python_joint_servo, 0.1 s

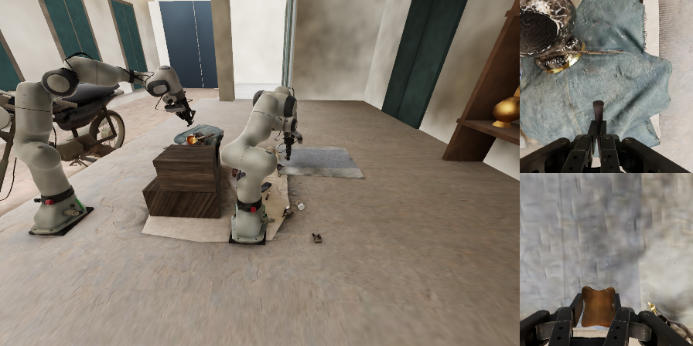R joints -25 42 8 -90 -6 131 74, 663 -702 60, -2 0 -100, -100 0 2, 41. L joints -26 20 -23 -89 21 125 129, 535 -36 354, 32 -11 -94, 11 99 -8, 8. Camera -814 -565 745, 87 5 -49, 5 -100 0
right.servo_j([-0.442, 0.736, 0.136, -1.573, -0.106, 2.285, 1.299])
right.gripper.move(0.041)
left.servo_j([-0.461, 0.345, -0.401, -1.561, 0.365, 2.178, 2.254])
left.gripper.move(0.008)

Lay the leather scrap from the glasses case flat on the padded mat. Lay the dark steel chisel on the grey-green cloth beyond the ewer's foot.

right.servo_j([-0.442, 0.737, 0.134, -1.573, -0.106, 2.291, 1.300])
right.gripper.move(0.000)
left.servo_j([-0.489, 0.400, -0.409, -1.467, 0.409, 2.183, 2.311])
left.gripper.move(0.000)
